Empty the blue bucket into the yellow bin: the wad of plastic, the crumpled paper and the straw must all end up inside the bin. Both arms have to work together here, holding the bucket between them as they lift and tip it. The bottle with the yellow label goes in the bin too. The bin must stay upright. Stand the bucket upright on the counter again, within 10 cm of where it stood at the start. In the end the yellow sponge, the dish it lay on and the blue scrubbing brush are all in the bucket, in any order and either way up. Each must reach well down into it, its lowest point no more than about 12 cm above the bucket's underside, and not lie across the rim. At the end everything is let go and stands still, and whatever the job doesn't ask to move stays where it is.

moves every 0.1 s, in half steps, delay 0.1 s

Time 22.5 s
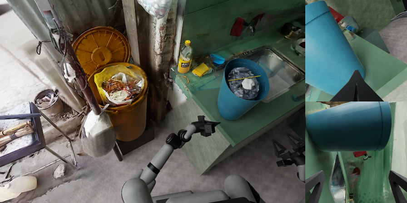C556 R654711341452490587515401497089e626712247 L585710359597504523517556419000e481723281

B517490506
B516490506
B516489505
B516489505
B517489506
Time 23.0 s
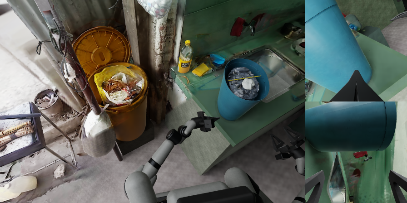C556 R655711349450490586515401497089e628712255 L586710366597504524518556419000e483723286

B517489506
B517489506
B517489506
B516489506
B516489506
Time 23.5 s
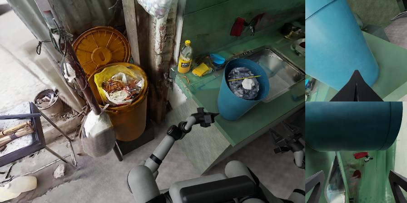C556 R656711357449490585515401497089e630712262 L586710372596504526519556419000e484723291

B516490506
B517490505
B517490505
B517489506
B517489506
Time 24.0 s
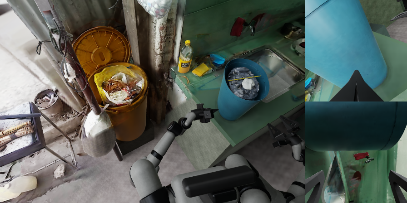C556 R656711364448490585515401497089e632712269 L587710379596504527520556419000e486723296

B516489506
B516489506
B516489506
B516489505
B517489505
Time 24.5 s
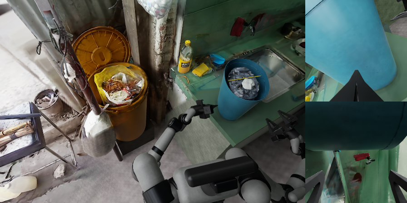C556 R657711372446490584515401498089e634712276 L587710385596504529522556420000e488723300

B517489505
B517489506
B517490506
B516490506
B516490506
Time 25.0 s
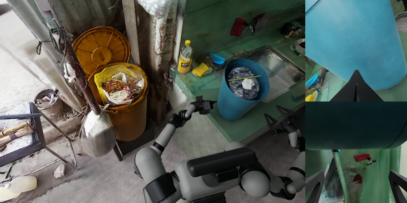C556 R657711380445490583515401498089e636712284 L587710392595504530523556420000e489723306

B516489506
B516489506
B517489506
B517489505
B517489505
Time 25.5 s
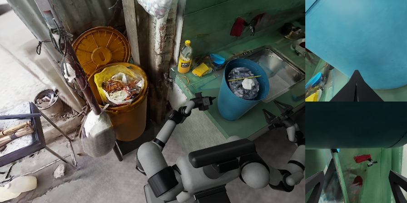C556 R657711387444490582515401498089e638712291 L587710399595504532524556420000e491723310

B517489506
B516489506
B516489506
B516489506
B516489506
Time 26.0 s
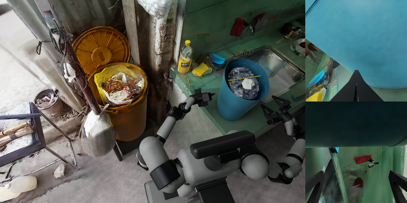C556 R657711395442490581515401498089e639712298 L587710405594504533525556421000e492723316

B517489506
B517490505
B517490505
B516490505
B516489506
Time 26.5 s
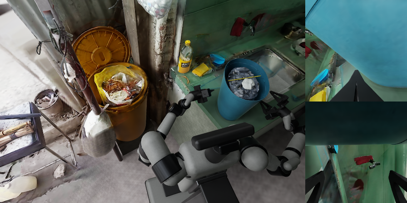C556 R657711403441490580515401499089e641712306 L587710412594504535527556421000e493723321

B512491504
B508494503
B504496501
hold
hold
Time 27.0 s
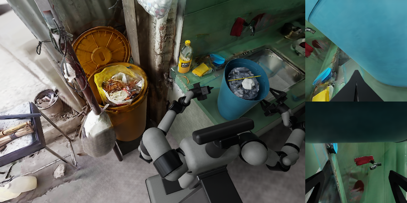C556 R657711407440490580516401499089e642712310 L587710416593504536527556421000e494723324

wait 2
R478504489502492501500 L509508498502498501500
R456512479502482499500 L520514497507496498500
R445514482502482499500 L535514494505496497500
R442506493504488501500 L540512491503498497500
R463498497504494501500 L529502494
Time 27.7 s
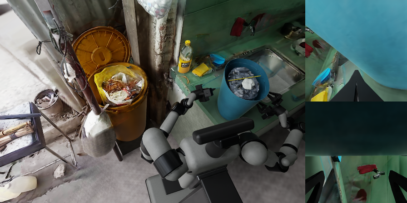C556 R650714404433490574514401500089e641714310 L591712415593504538529558424000e496724324

R481500501500498500500e502496488 L515500498
R486502504497500495500e504492487 L515498498
R484500504 L518498497
R489500503 L515500498
R491498503 L511500499
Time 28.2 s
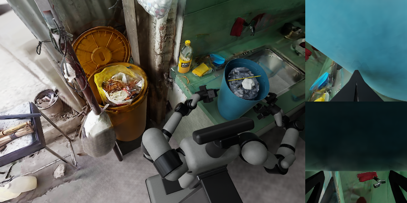C556 R644714405431491571513401499089e640715307 L596712414593503537529558424000e499725324

R491500502 L511502497
R494500500 L512500495
R492502498 L511500493
R490502499499496498500 L514498488498504499500
R488502498 L517498484500506500500
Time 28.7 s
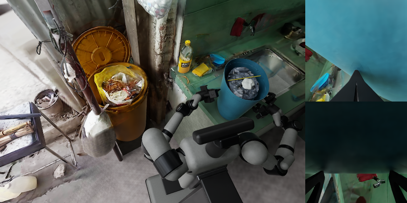C556 R643714405432490572513401499089e639715306 L597712414592502539530559425000e500725324

R486502498499494498500 L521498479500508500500
R482502497499494496500 L526496476498510499500
R484502497499494496500 L526498476498508499500
R480502498499492496500e507490498 L527496473500510500500
R476504497497490495500e509490498 L530496469500512500500
R471504498497490495500 L533496466500512500500
R469504499497488495500 L536496463500514500500
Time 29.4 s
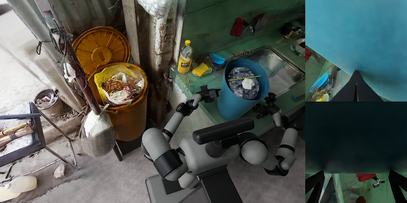C556 R643714405432490572513401499089e640714306 L597712414592502538530558425000e500725325

R469504499497488495500 L536496463500512500500
R470506497497488495500 L536496465500512500500
R470506497497488495500 L536494465499514498500
R470506497497488495500 L536494465499514498500
R470508497497488495500 L536494465500512500500
R470508497497488495500 L534496462500512500500
R470508497497488495500 L534496464500512500500
R470508497497488495500 L534496464498512499500
R470486497497488495500 L534474464501514498500
R470462497499488496500 L534452464501514496500
R461434503502488494500 L529426467501512496500
R452416508503486497500 L521402473504510495500
R429412522503482497500 L498396485504510495500
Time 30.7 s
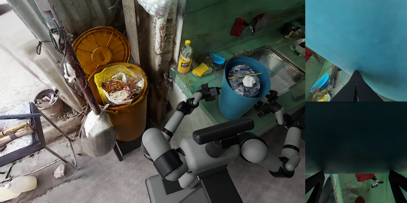C556 R643707405432492573512401500089e642711304 L597706414592503539530557424000e500724325

R408418535501480496500e510488522 L478404498503508497500
R399442539501478496500e498508535 L470430504503506497500
R400460535504480495500 L471450500505506497500
R407474531503482497500 L479464494503506497500
R406476528504480495500 L477468493503506497500
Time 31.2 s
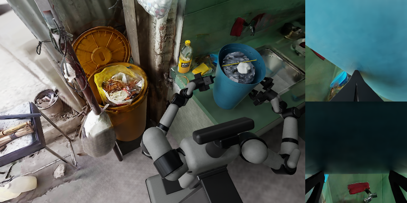C556 R630693415428491569513401501089e644709307 L584692422590502543534558426000e496722328

R399476530504480495500e493512544 L473470494503508497500
R400476529504480495500e489514543 L473470494505508497500
R401474523506482495500 L476466491505508497500
R401474523505482497500 L476466489505508497500
R403478519505482497500 L478468489505508497500
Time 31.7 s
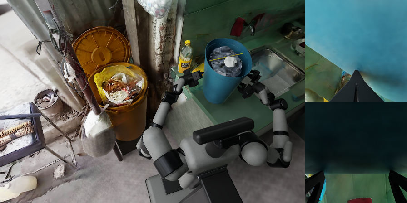C556 R615691424424492565513401502089e643712315 L569690429587502549539557428000e492721328

R403476517505482497500 L476468489507508498500
R399472516506482495500 L472466488507506498500
R402472513506482495500 L477466487507506498500
R402472508507482496500 L477468487505508497500
R398476507505482497500 L472468488505508497500
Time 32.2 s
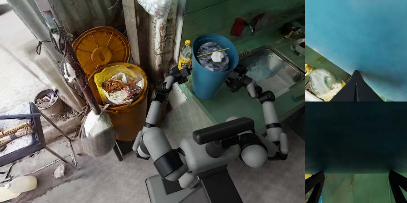C556 R599689432421492560513401503089e643711323 L553688434584502555544557431000e488721326

R403474504505482497500 L475468484507508498500
R404472501507482498500 L476466482507506498500
R399474501507482498500 L472468483507506498500
R402474498505482497500 L475470484507508498500e478490496
R404474494505482497500 L474472482507508498500e479490494
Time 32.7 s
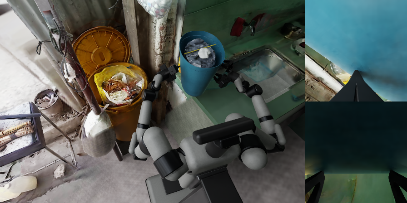C556 R582688438417491556513401504089e642710332 L536686437580501560548558434000e483720324

R402474494505482497500 L472472483507506498500
R405474490507484498500 L474474484507506498500
R406472487507484498500 L474474482507506498500
R402476485504484499500 L471476479504506499500
R405476482504484501500 L473476479504506499500
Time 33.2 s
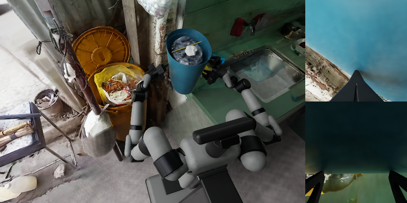C556 R565686441414492551512401505089e640707341 L519684437576500565552558438000e479719322

R406474480506484502500 L475474478506506500500
R404474478506482502500 L473476477506506500500
R405476476506482502500 L473478477506506500500
R406478474504484501500 L476482476506506500500
R402478473500484500500 L472484475506506500500
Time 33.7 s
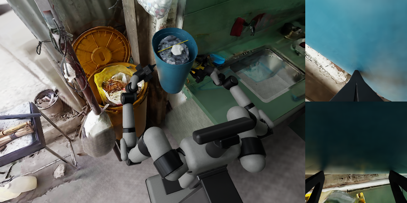C556 R547684442411491545513401505089e634708350 L501683436572500570556559442000e475718318

R404480471500484500500 L474484474504508499500
R405478468500482500500 L476484474504508499500
R404480465498482501500 L477486472506506500500
R403480463498484501500 L476488474506506502500
R404480459494484500500 L477488472506506502500
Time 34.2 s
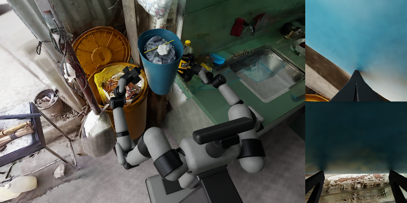C556 R529684441409493540511401510089e625709356 L484682432567499574560559447000e472718315

R406480457490482499500 L479488471506508502500
R413478457490482499500 L485488473506508502500
R432480461494486500500 L504488480504510501500
R441480459493486502500 L513486483504510501500
R441480459494486500500 L514488481505510504500
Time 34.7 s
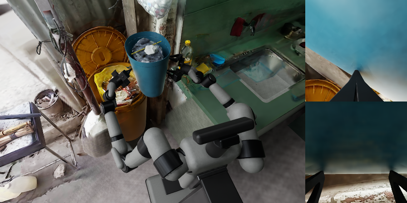C556 R515684439407499537508402519089e618710361 L470683428563498578563560450000e470717311

R442478456494484500500e483490516 L513488483505510504500
R448478457493486502500e485490514 L519488485504512501500
R454478459495486503500 L524488489504512501500
R456478458497486503500 L526488489505512504500
R456478458497486503500 L528488490505512504500
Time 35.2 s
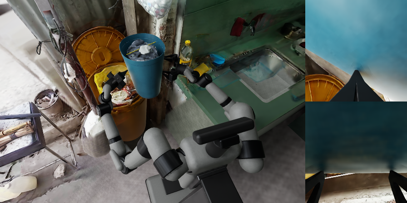C556 R509684438407504535506403525089e616709363 L464683425562498579564560452000e469717310

R456478458494486505500 L526488489503512503500
R456478458494484505500 L526488489504512501500
R460476459497486503500 L531488493504512501500
R466476461499486504500 L535490494503512503500
R468476459501486504500 L539488495503512503500
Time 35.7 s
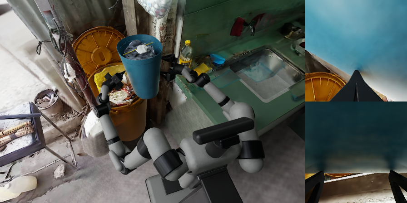C556 R506685437406506534505404529089e614709364 L461683424561498579564560452000e469717309

R470474460502486507500 L539488495503512503500
R470474460502486507500 L539486495505512504500
R470474460503486505500 L539486495505512504500
R471474458503486505500 L539486495503512503500
R471476458503486505500 L539488497503512503500
R470476460503486505500 L539488497503512503500
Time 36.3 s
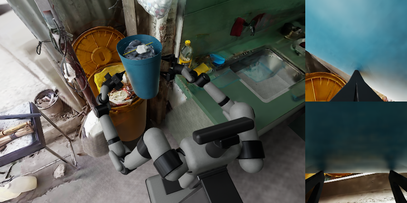C556 R506685437406506534505405529089e614709364 L461683424561498579564560452000e469717309

R450476451493484504500 L522488490503510503500
R429476443485482502500 L504488480503508503500
R419476436473480500500 L492488477505508506500
R419474436466480500500 L494490477504508507500
R432472440465480500500 L507488483503508509500
R442468441464480502500 L518486489503510511500
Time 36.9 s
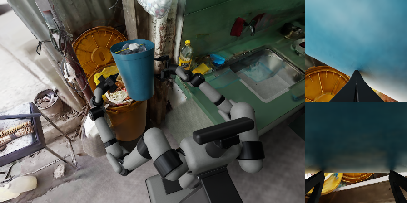C556 R497686434406517529500413550089e609708366 L452683420558499581564562455000e467716308

R455470447463480504500 L533490495501512511500
R461468449463480506500 L539490497500512513500
R466464452465480506500 L542488498500512515500
R470460453464480508500 L544486499499512516500
R471458456464480508500 L545484497501512517500
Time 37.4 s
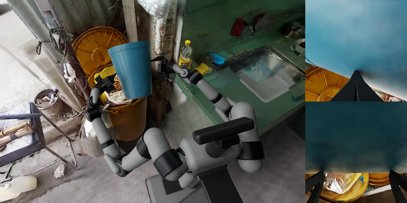C556 R494689432405528517495437577089e605707368 L450682419557504582561565455000e465715307

R471460458464480508500 L545486497499512516500
R468460459466480511500 L542488498499512516500
R470458462466480511500 L542490498497512516500
R472456462466478511500 L542492498497512516500
R471454464466478511500 L544492501497512516500
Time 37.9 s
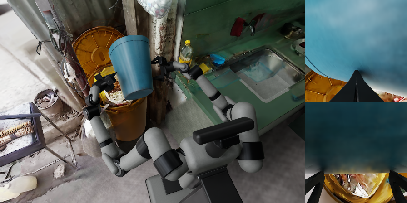C556 R494691431405530500490467594089e601706370 L450680418556510582554571455000e463712306

R469452466466478511500 L543494502495512515500
R469452466468478509500 L544496501496512513500
R470450468468476509500 L544498499496512513500
R470450468466474509500 L544498499496512513500
R470450468466474509500 L544500501494512513500
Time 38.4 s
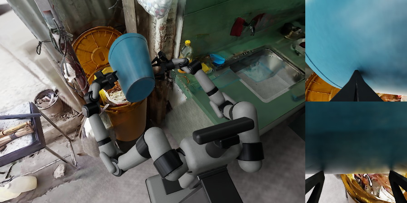C556 R493693431406527481480501598089e596702374 L451677419554517582547575453000e461710306

R467446469468476509500 L543500502495512511500
R469444470469474507500 L542500500497512510500
R469444470469474507500 L542504500495512509500
R469442472469474505500 L544506501495512509500
R467442471469472505500 L543506502496512507500
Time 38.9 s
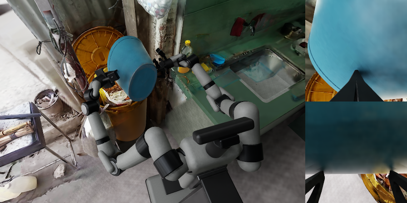C556 R493694431410521461469533589089e590695378 L451676419553522582542577452000e459708306

R466440473477476506500 L543508502497512503500
R465438471484480506500 L541510502497512503500
R465440471493484508500e480450513 L540512499497512503500
R465442471501488511500e489460509 L542512500498512501500
R467446471507490511500 L542514500496512501500
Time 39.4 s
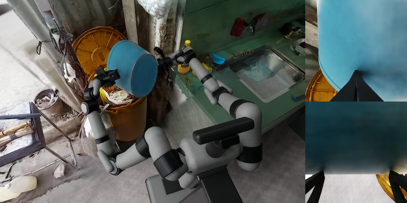C556 R493693431414515451464551578089e585685382 L452675420552524582540578452000e459707307

R471448472507490511500 L540516499496512501500
R471450472505490512500 L540516499496512501500
R469450472505490512500 L542516500496512501500
R469450472505490512500 L542516500496512501500
R469450472505490512500e492474506 L542516500496512501500
